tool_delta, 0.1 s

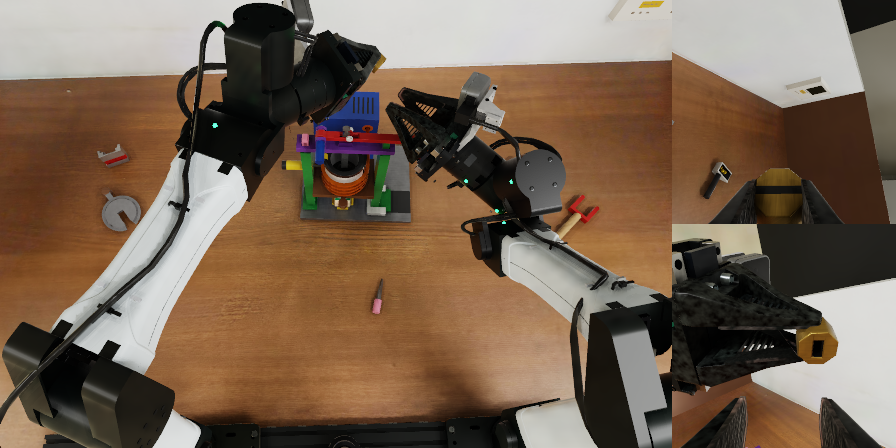R 88 462 354, -78 -26 57, 54 19 82, 35. L 43 436 403, 69 29 66, 43 -90 -5, 24. Camera 787, 1 93 37, 100 -1 0

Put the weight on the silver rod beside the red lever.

R499490461494499492500 L498492499507511515476
